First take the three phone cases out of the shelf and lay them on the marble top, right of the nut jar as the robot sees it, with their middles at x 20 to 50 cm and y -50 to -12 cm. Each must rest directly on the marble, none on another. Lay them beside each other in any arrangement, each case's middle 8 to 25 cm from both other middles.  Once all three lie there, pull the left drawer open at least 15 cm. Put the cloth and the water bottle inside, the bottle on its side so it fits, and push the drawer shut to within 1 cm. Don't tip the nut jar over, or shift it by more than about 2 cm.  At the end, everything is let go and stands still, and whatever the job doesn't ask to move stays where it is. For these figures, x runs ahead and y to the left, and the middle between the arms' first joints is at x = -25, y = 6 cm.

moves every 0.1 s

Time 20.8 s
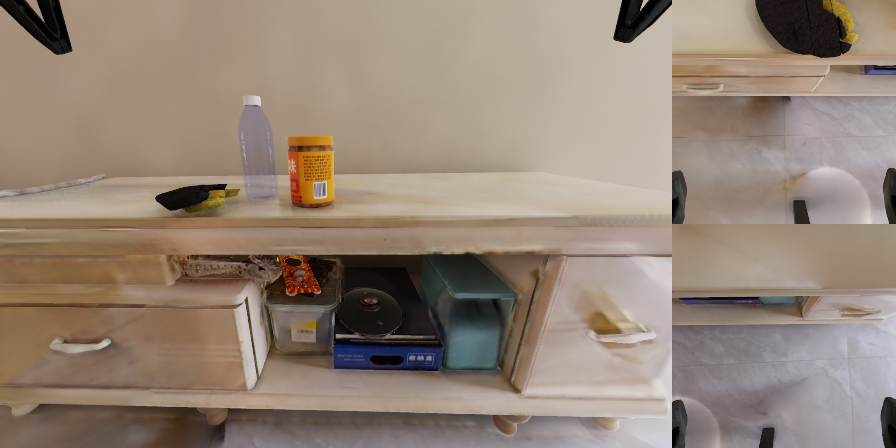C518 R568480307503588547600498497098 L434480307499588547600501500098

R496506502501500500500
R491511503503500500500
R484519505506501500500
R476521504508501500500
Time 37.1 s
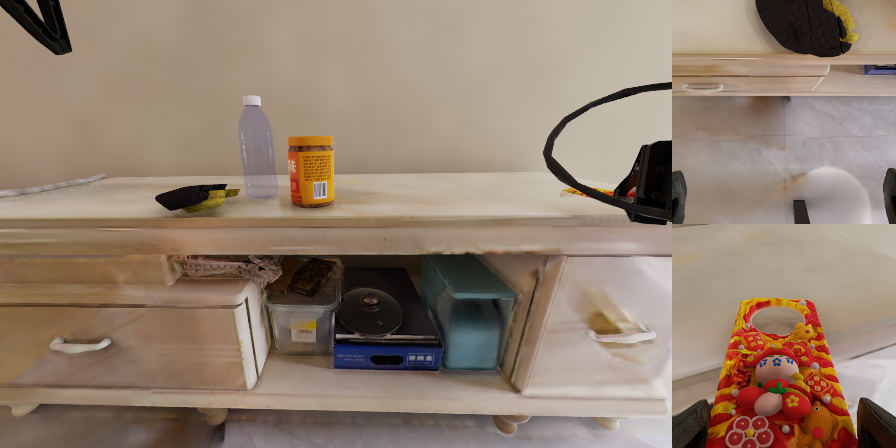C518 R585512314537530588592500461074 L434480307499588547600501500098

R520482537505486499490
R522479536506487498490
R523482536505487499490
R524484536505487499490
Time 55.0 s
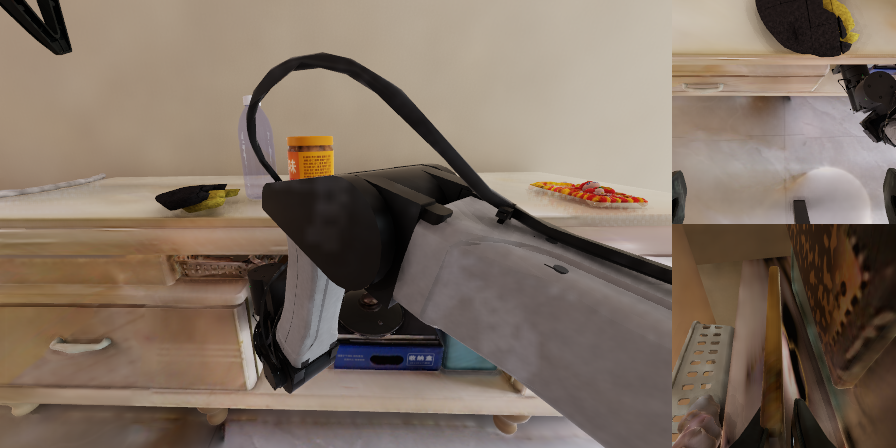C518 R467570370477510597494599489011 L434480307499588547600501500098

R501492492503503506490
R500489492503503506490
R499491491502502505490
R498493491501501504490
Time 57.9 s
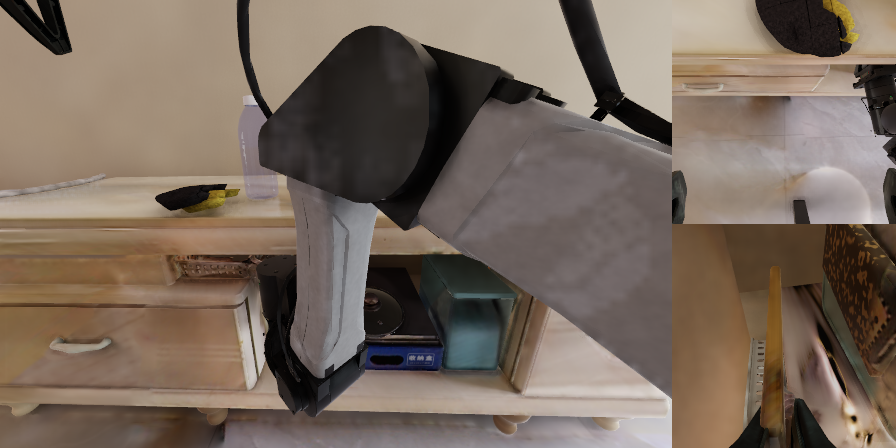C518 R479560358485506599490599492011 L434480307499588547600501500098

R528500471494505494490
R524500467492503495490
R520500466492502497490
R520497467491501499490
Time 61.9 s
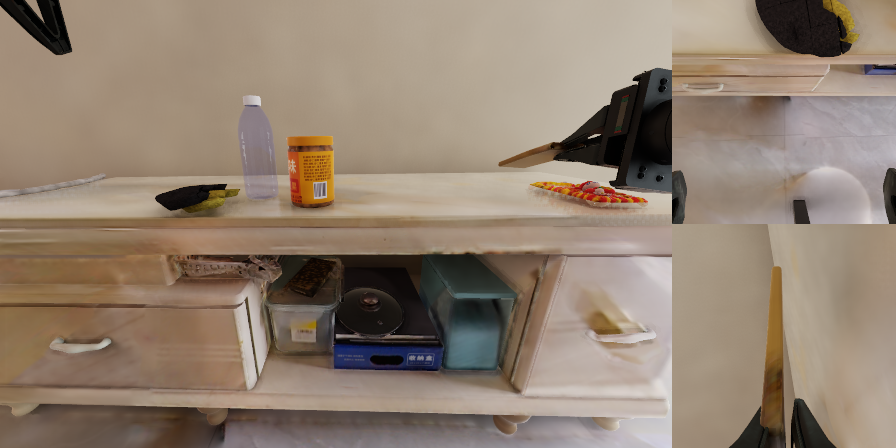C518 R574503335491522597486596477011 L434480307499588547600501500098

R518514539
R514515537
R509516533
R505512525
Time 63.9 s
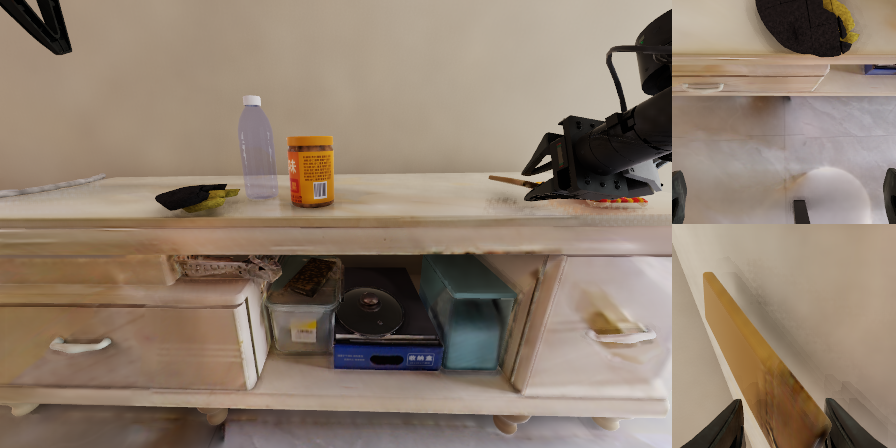C518 R578517350488557581487580442042 L434480307499588547600501500098

R505501509481500494512
R505498509481500494509
R505497505483500494510
R505496501485500493506
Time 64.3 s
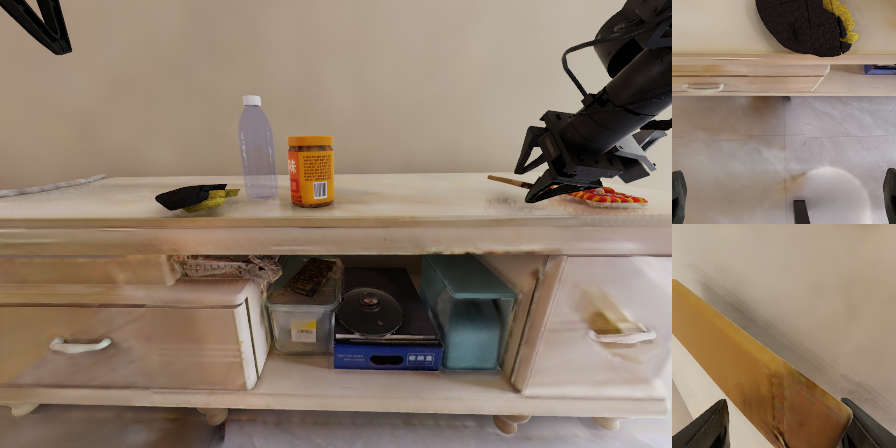C518 R578517351489575565491564424057 L434480307499588547600501500098

R505497495490500494500
R505498493495499495500
R504499491498499497500
R503499490
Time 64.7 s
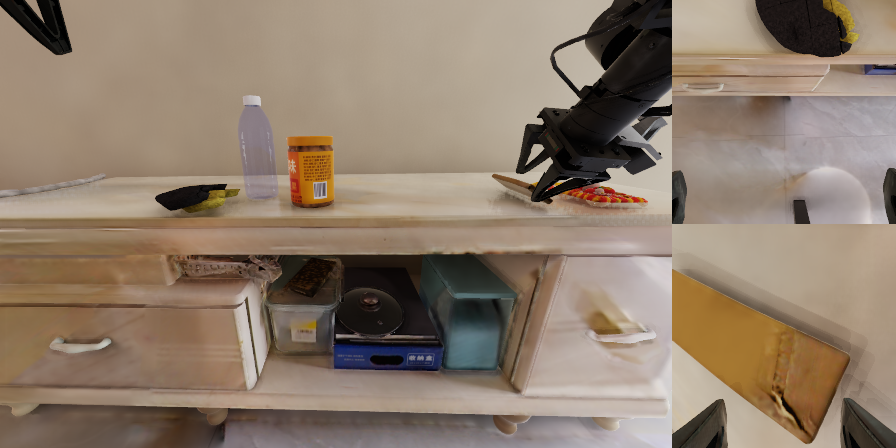C518 R578516350491580560495560420058 L434480307499588547600501500098

R503497490499500498500
R503497487
R503495485
R503494485
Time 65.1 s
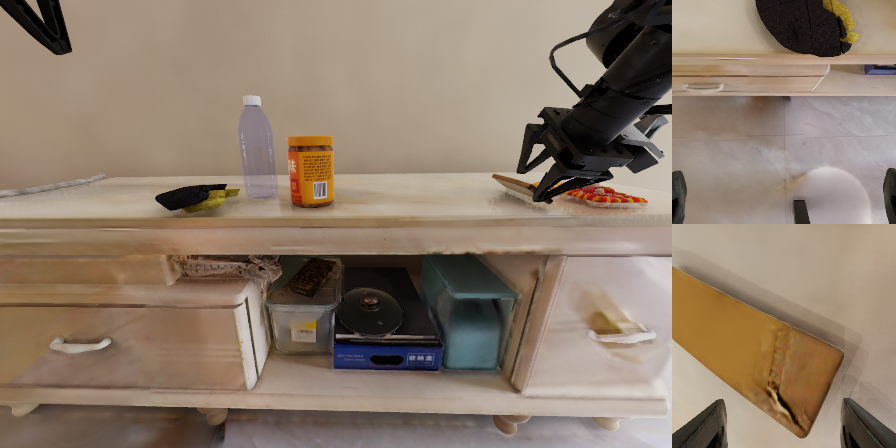C518 R578516349491580560496559420058 L434480307499588547600501500098

R502496486
R502501487
R502505488
R502505488
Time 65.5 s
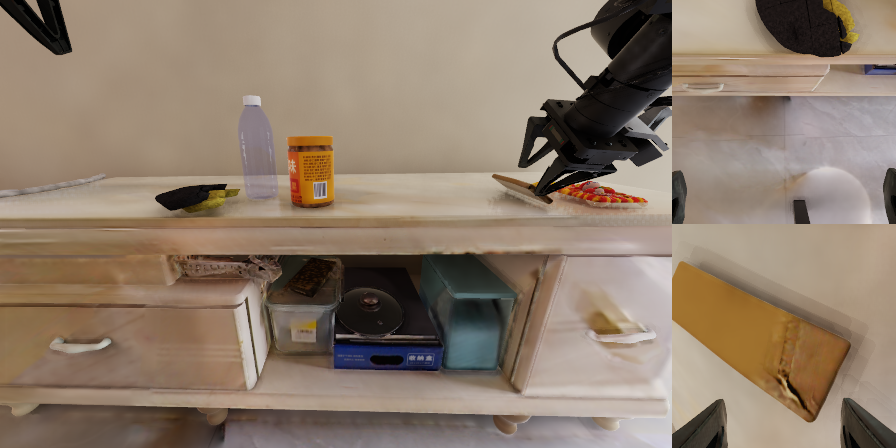C518 R577514348492579560497560420058 L434480307499588547600501500098

R502505488
R501503491
R502500495
R502500497
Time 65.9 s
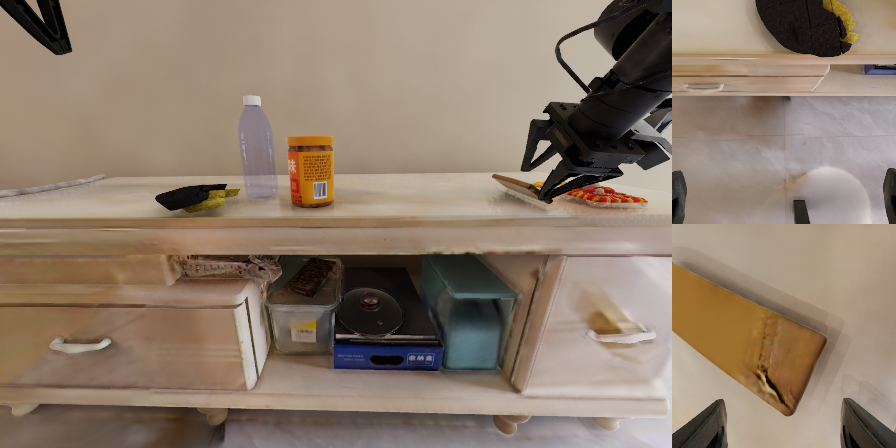C518 R577515346492580559497559419058 L434480307499588547600501500098

R502501498
R501501499
hold
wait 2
R499498494502498498500
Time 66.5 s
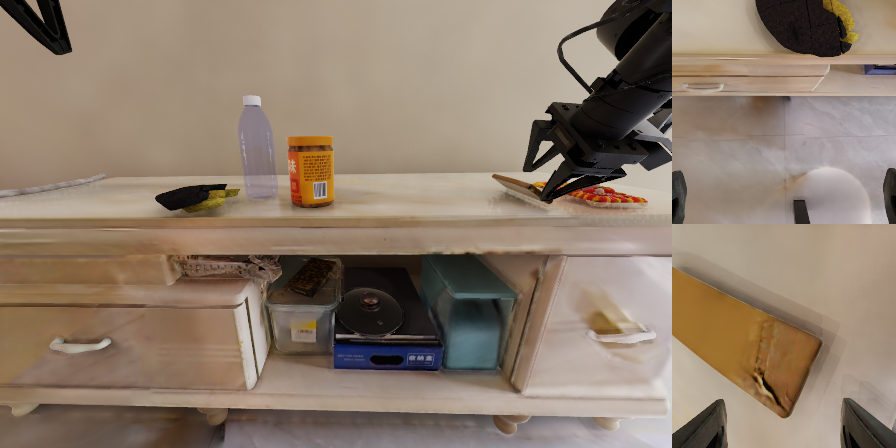C518 R578515346492580559496559419058 L434480307499588547600501500098

R497495487503496497500
R490494477507492493500
R484492473511488491500
R484494477509489492500
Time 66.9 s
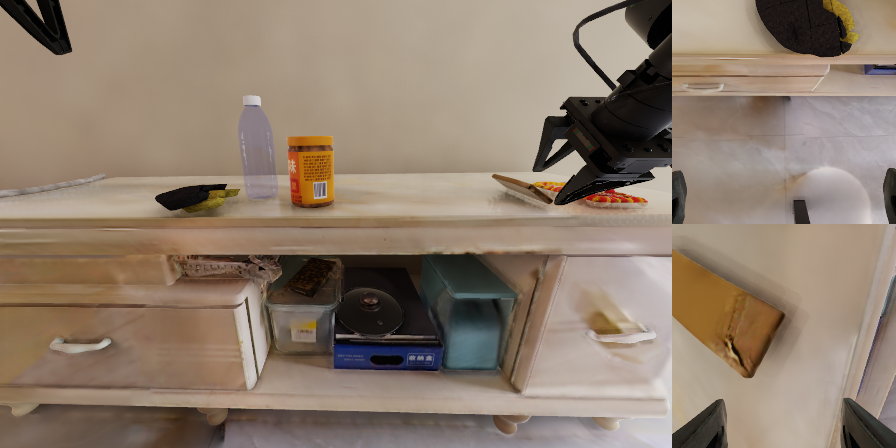C518 R575514337494577564505564423058 L434480307499588547600501500098

R476501482508488491516
R469509485508486490516
R466513484505487491508
R466513486506487489523
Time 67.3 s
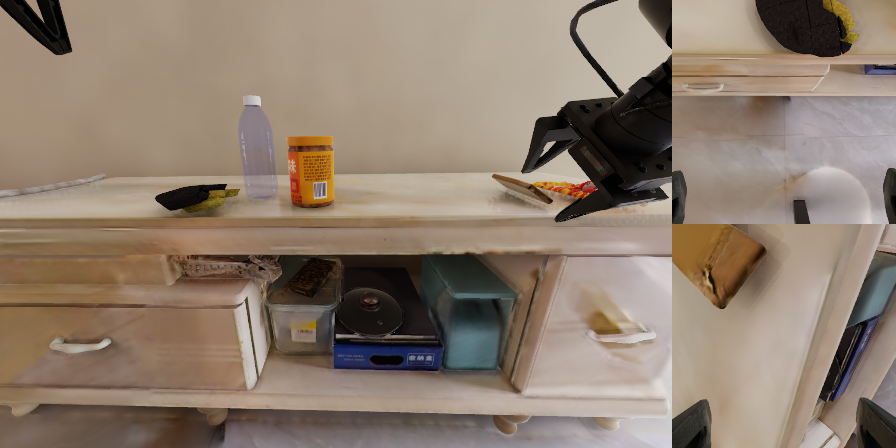C518 R567516330493571570520570431080 L434480307499588547600501500098

R465513488508487487523
R470514490506489488511
R470515489506490487500
R469516490508489486500
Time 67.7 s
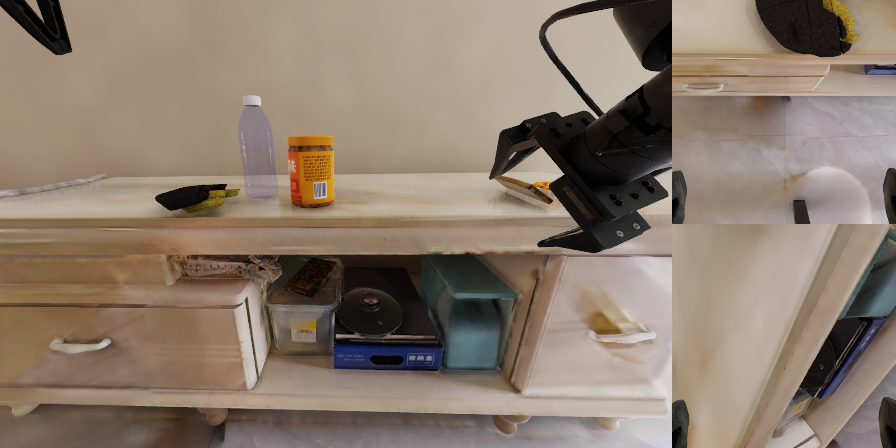C518 R558519326492566575535572440096 L434480307499588547600501500098

R473514491506491488500
R473516492505492487500
R470517493507491485500
R474517493505493486500
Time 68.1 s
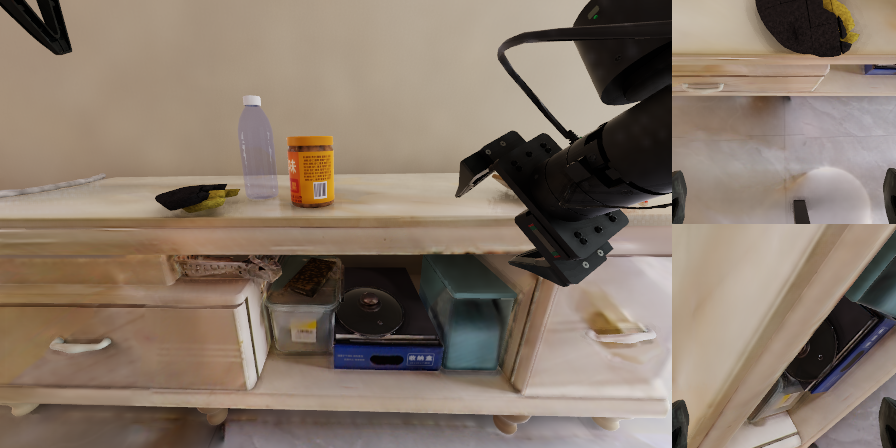C518 R546524322491559580553571453096 L434480307499588547600501500098

R475519493505494485500
R473519496507494484500
R475521496505494485500
R476528497503496483500
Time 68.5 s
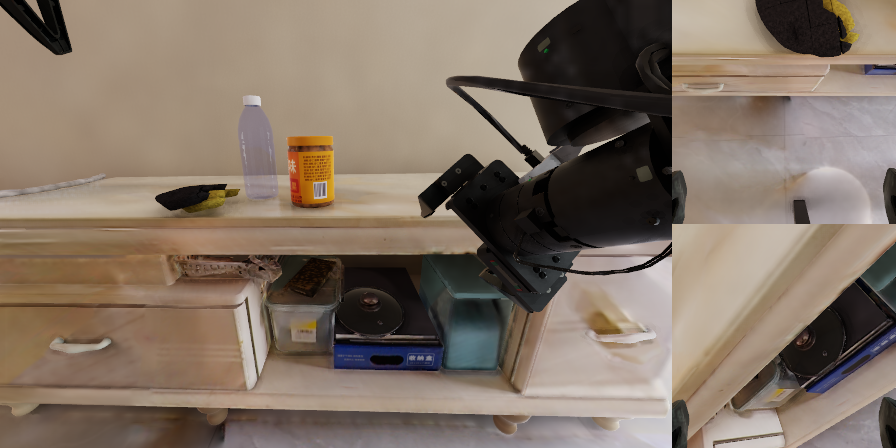C518 R536528321491552585566567466096 L434480307499588547600501500098

R474530499504496482500
R474531499503496483500
R476534500503498482500
R474533502504498482500
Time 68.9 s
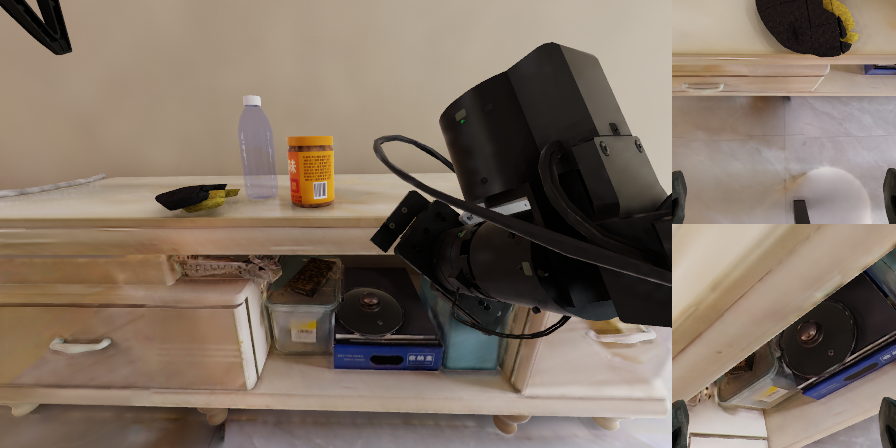C518 R525536322492546588577559476096 L434480307499588547600501500098

R474535502504498482500
R476536503505499481500
R475535505506500481500
R474533507506500482500
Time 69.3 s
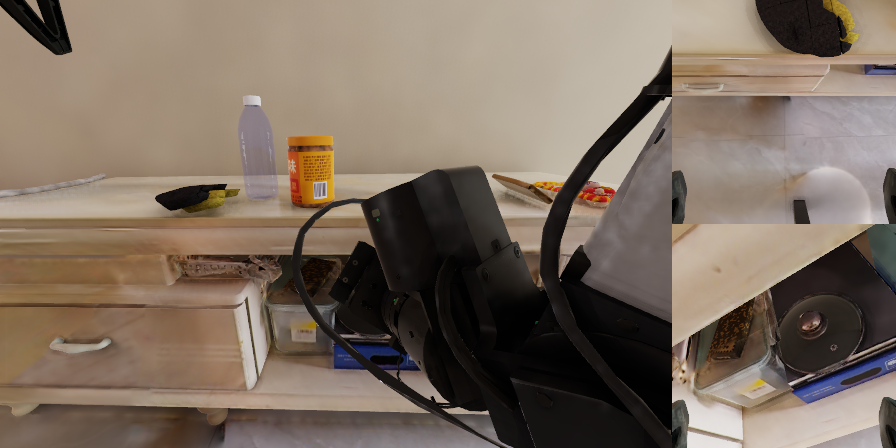C518 R516547322496541591587547483096 L434480307499588547600501500098

R471527513508500483500
R468524517509500484500
R468526516508500484500
R469527517508501484500
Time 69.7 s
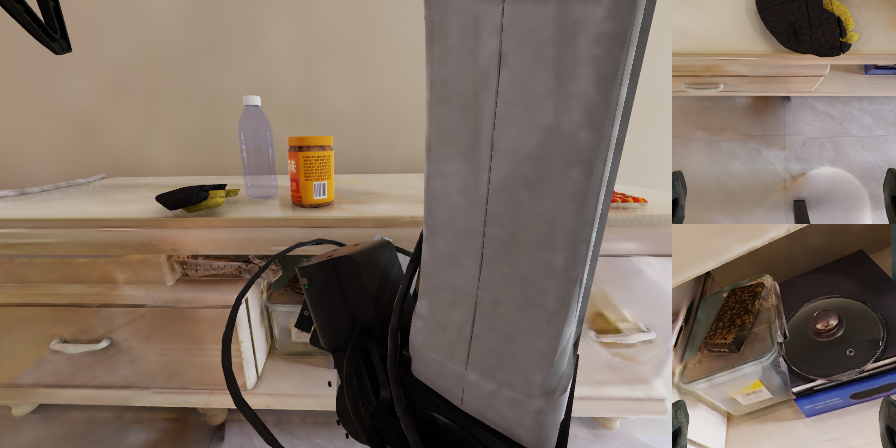C518 R506555327500533594593535488096 L434480307499588547600501500098

R468527517508501484500
R469527517508501484500
R468527518507501483500
R469527519506501483500
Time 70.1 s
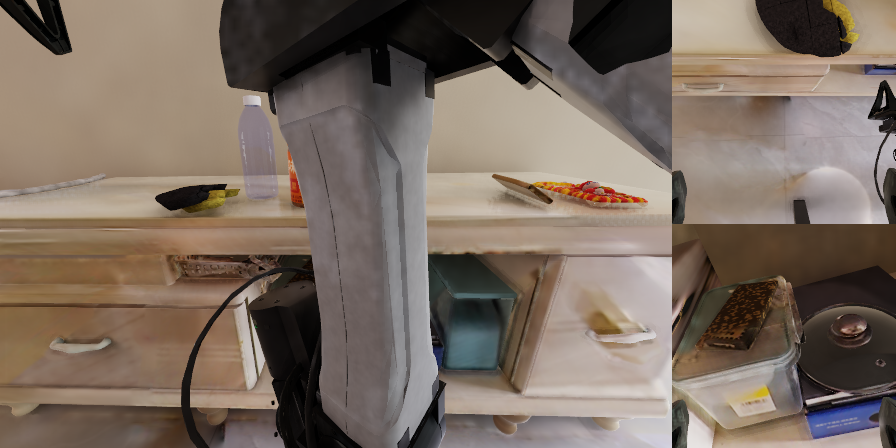C518 R495563333505525597597522490096 L434480307499588547600501500098

R469525519505501483500
R469522522504501484500
R469520525503500485500
R472518525502500486500
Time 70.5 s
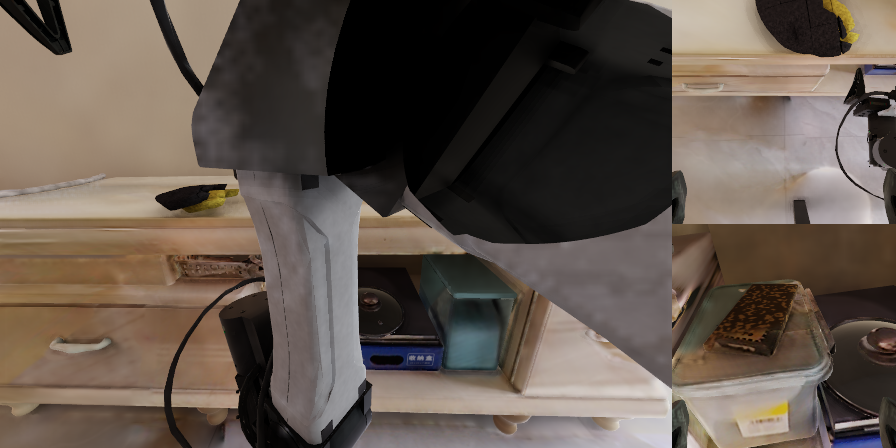C518 R486568342509518598599509490096 L434480307499588547600501500098

R478515524502498489500
R484512523503497492500
R488512520503496493500
R490512519502495495500
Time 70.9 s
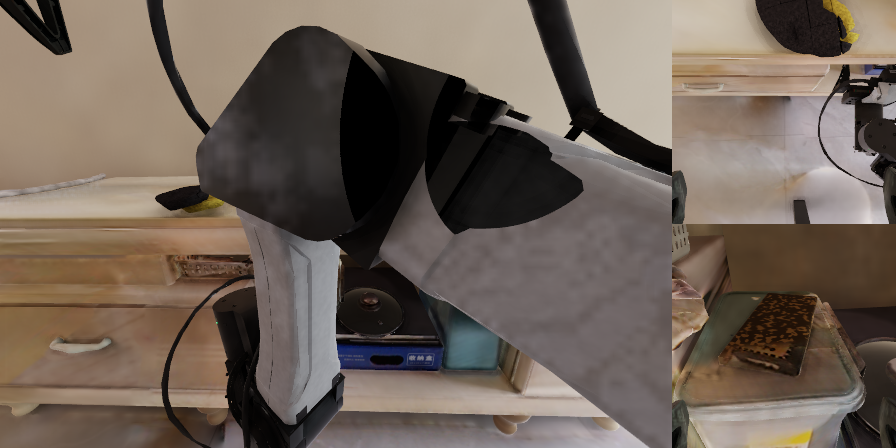C518 R481568348509514599600502491096 L434480307499588547600501500098

R490512516501494496500
R488510512501494498500
R488510510502494499500
R489511509502494499500
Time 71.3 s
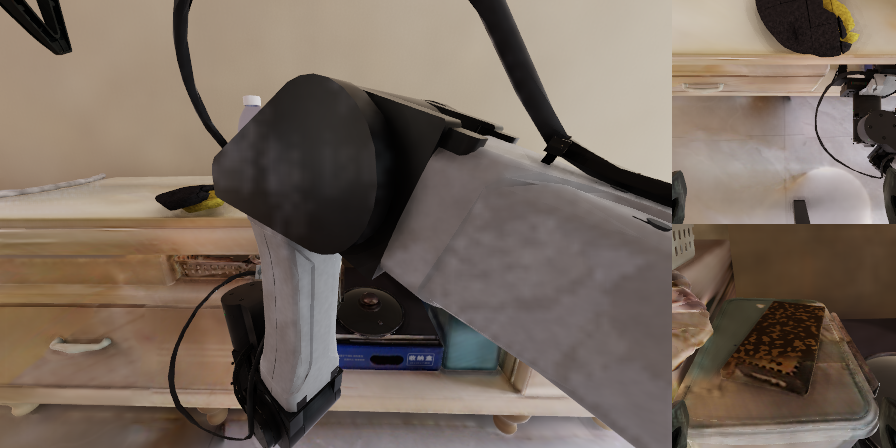C518 R479568353507511599600499493096 L434480307499588547600501500098

R491512509502494499500
R492511510502494499500
R491510510502494500500
R492510507501494500500
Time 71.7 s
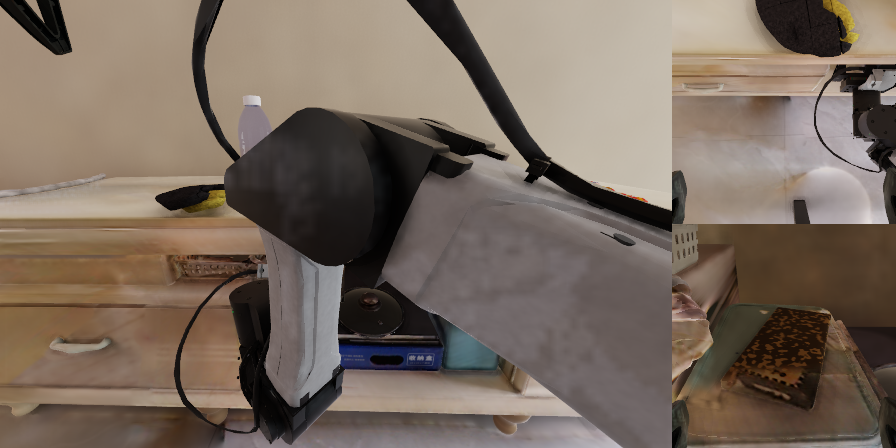C518 R479568356505509599600498495096 L434480307499588547600501500098

R492511503501495500500
R492511501500496501500
R493512500500496501500
R493512500500496501500
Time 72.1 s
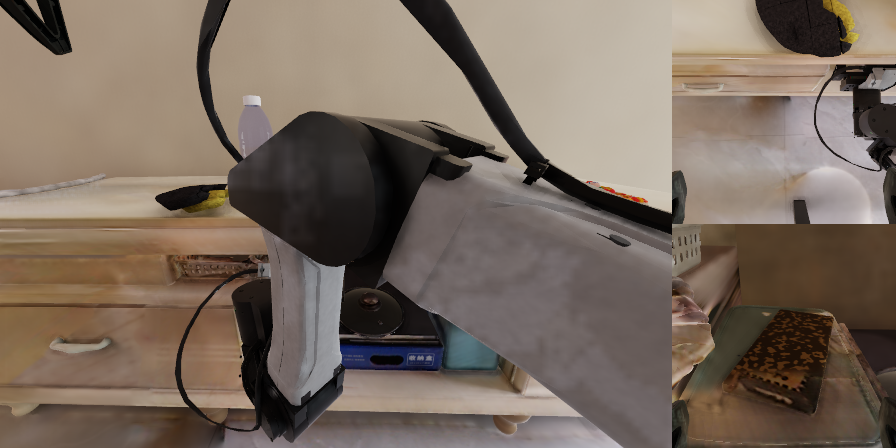C518 R479568356504509600600498496096 L434480307499588547600501500098

R493512500500496501500
R494510500
R496505500
R497500501
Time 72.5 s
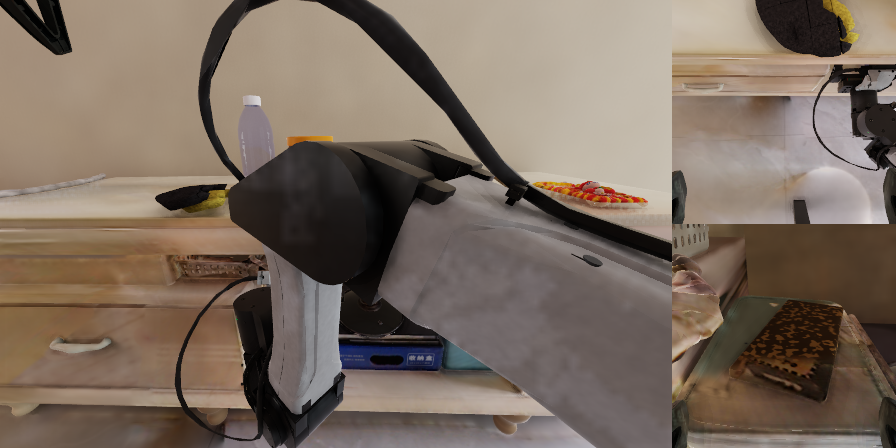C518 R478571356501509600600498499096 L434480307499588547600501500098

R498499500
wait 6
R501499502
R501499505
R500497511501500500500
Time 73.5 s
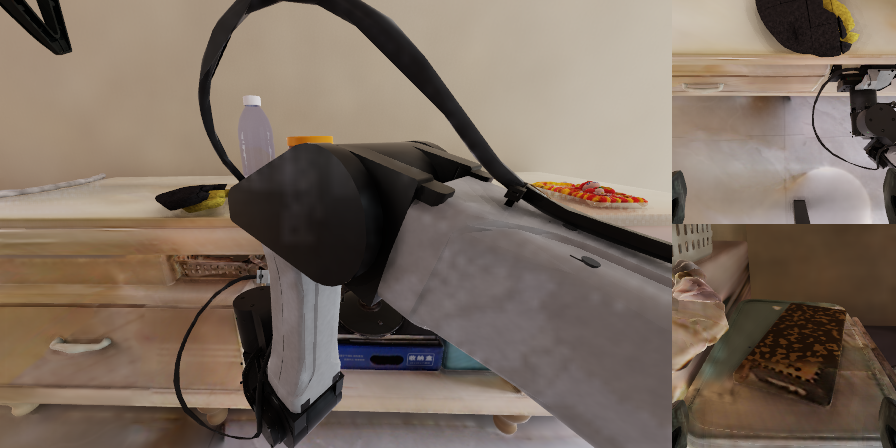C518 R477570357500508600600499500096 L434480307499588547600501500098

R500496517502500500500
R502496525
R503497529501500498500
R502497532
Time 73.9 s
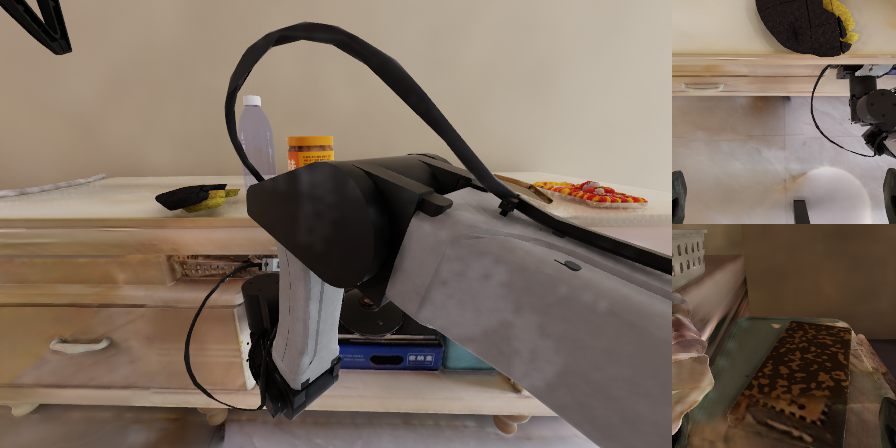C518 R477568365501505600600502498096 L434480307499588547600501500098

R501498533501499498500
R500500532
R500502528
R500502520499499498500
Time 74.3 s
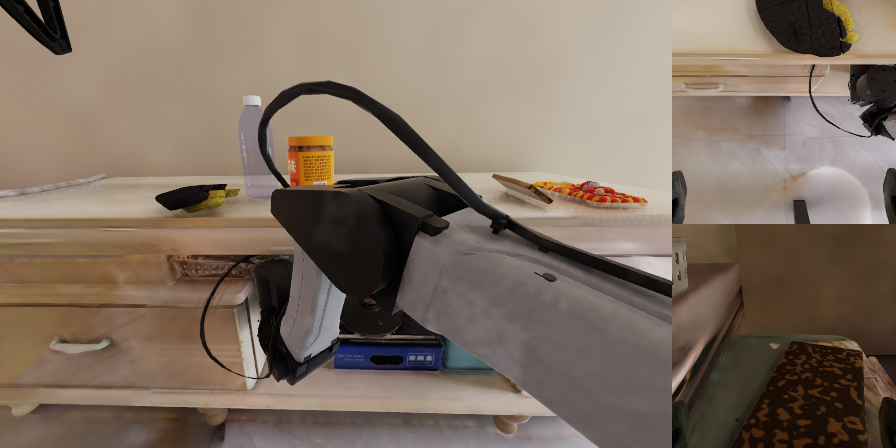C518 R477567375502504600600502498096 L434480307499588547600501500098

R499504516498499498500
R499506514497499497500
R500506512497499498500
R502507509497499498500
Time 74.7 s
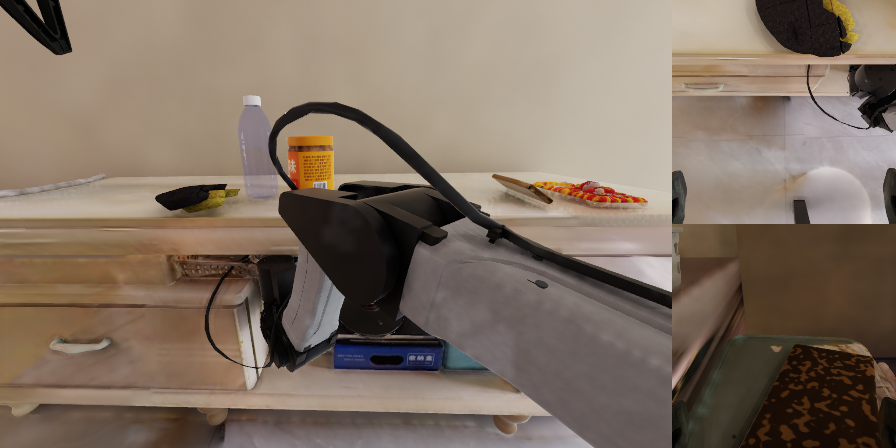C518 R477569380501506600600500499096 L434480307499588547600501500098

R502509507496499499500
R501510505496500499500
R500510504496500500500
R501510503496500500500
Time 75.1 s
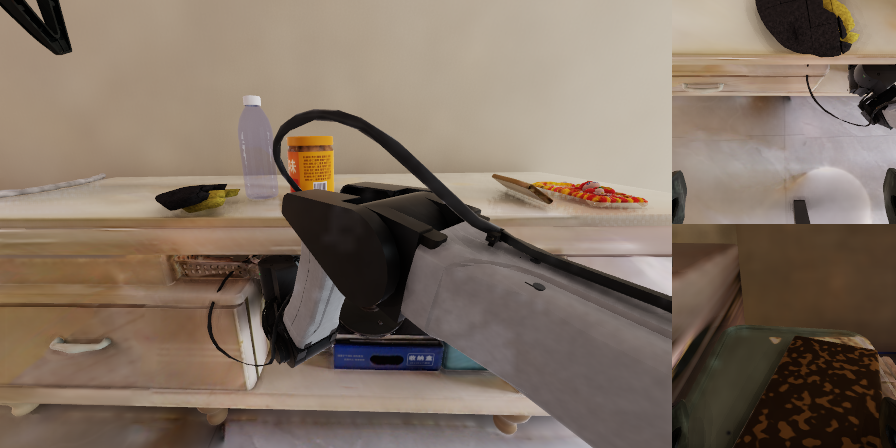C518 R477571381501510600600499499096 L434480307499588547600501500098

R501508502497500500500
R502507502
R502507501
R502507501
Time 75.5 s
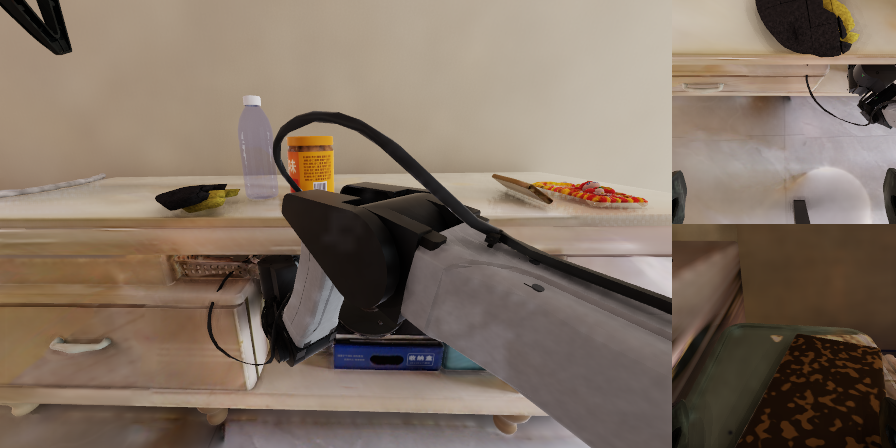C518 R476571381501510599600499499096 L434480307499588547600501500098

R503507501
R503507501
R503507501
R503506500
R503506500
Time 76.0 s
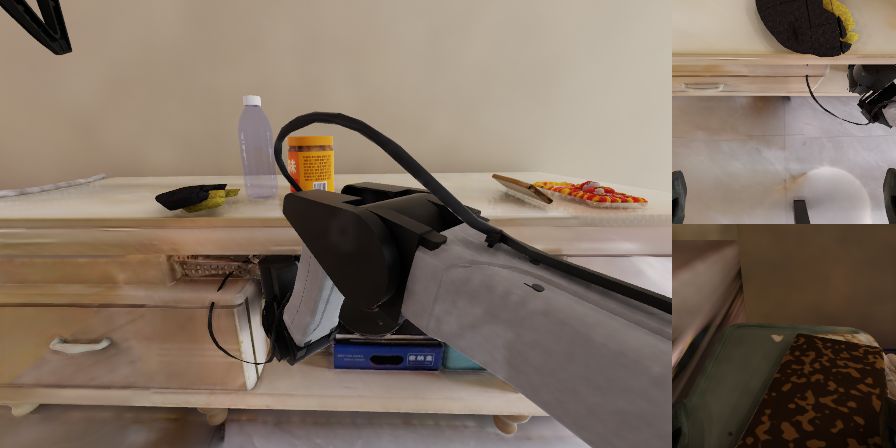C518 R476571382500511599600500500096 L434480307499588547600501500098

R502506499
R502505499
R502505499
R502505499
R502505499
R502505499
R501505499
R501504499
R501504499
R501504499
R501504499
R501504499
R501504499
R501503499
R504504499498503499500
R507504499498505499500
R512503498499511500500
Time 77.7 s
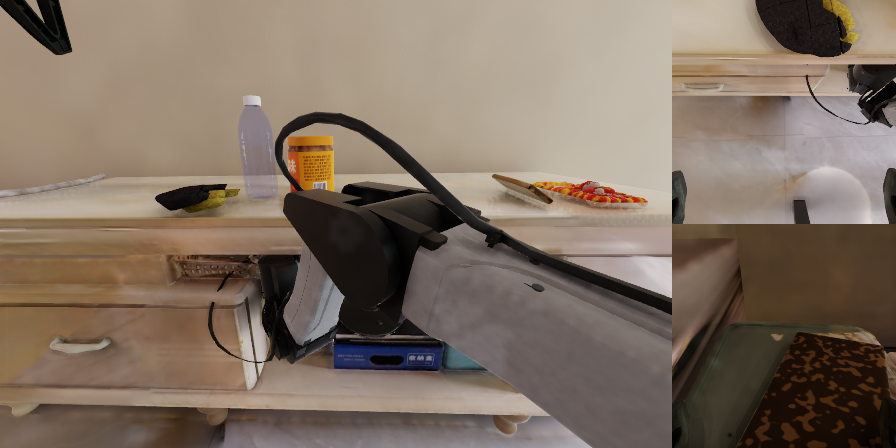C518 R477572382501512599600500499096 L434480307499588547600501500098

R518503498499517499500
R522503496499521499500
R523503494499523500500
R520503493500519500500
